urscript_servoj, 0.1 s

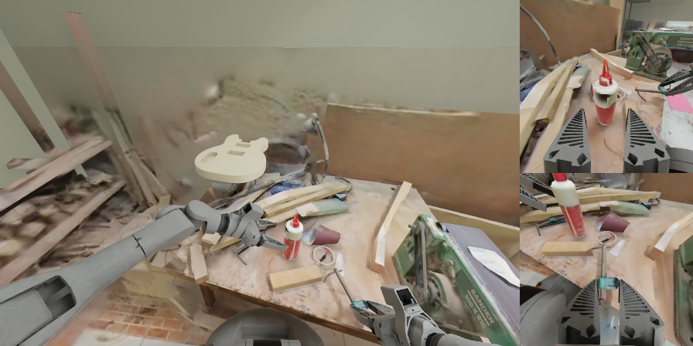R joints -130 -29 17 -142 30 -45 -2, 156 -291 73, 60 11 -79, 19 -98 1, 49. L joints 51 42 42 -101 -24 27 -37, 364 -47 145, 26 -78 -57, -95 -32 0, 99. Base. Camera -111 25 740, 84 0 -55, 0 -100 0
servoj([-2.2714, -0.4994, 0.2914, -2.4719, 0.5258, -0.7785, -0.0409]) # right
rq_move(152) # right
servoj([0.8817, 0.7397, 0.7393, -1.7709, -0.4154, 0.4669, -0.6475]) # left
rq_move(45) # left
set_base([0.000, 0.000, 0.0000])

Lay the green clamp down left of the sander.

servoj([-2.2830, -0.4061, 0.2671, -2.4722, 0.5480, -0.7640, -0.1481]) # right
rq_move(187) # right
servoj([0.8817, 0.7394, 0.7393, -1.7713, -0.4162, 0.4671, -0.6470]) # left
rq_move(43) # left
set_base([0.000, 0.000, -0.0003])
